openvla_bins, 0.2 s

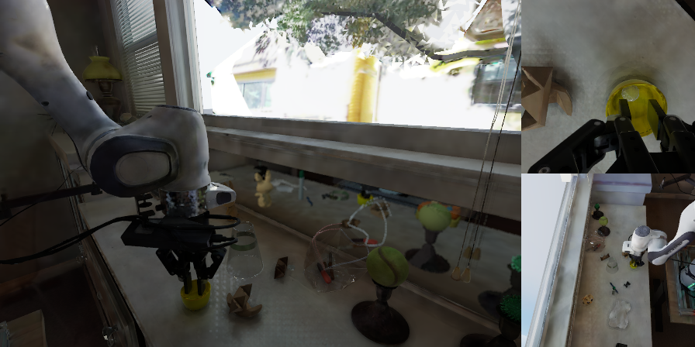R -130 225 505, 2 96 29, -99 -2 14, 23. Camera 396, -2 -96 -28

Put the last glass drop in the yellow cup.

137 111 124 129 158 137 67
